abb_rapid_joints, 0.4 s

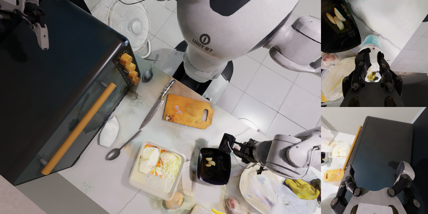R joints -82 17 128 -107 21 13 64, 456 -347 433, 80 20 -56, 26 -97 2, 120. L joints -42 -4 40 -122 8 -45 -79, 300 365 85, 0 0 -100, -99 -17 0, 18. Camera 448 53 771, -15 -10 -98, -56 83 0
T_ROB_R: MoveAbsJ [-82.2,17.1,127.6,-107.3,20.6,13.4,64.0], vmax, fine, tool0;
T_ROB_R: g_MoveTo 120.2;
T_ROB_L: MoveAbsJ [-41.8,-4.3,39.6,-121.8,8.1,-45.3,-78.8], vmax, fine, tool0;
T_ROB_L: g_MoveTo 17.7;

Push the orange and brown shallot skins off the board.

T_ROB_L: MoveAbsJ [-43.2,-4.2,38.6,-122.1,4.8,-45.4,-81.7], vmax, fine, tool0;
T_ROB_L: g_MoveTo 16.3;
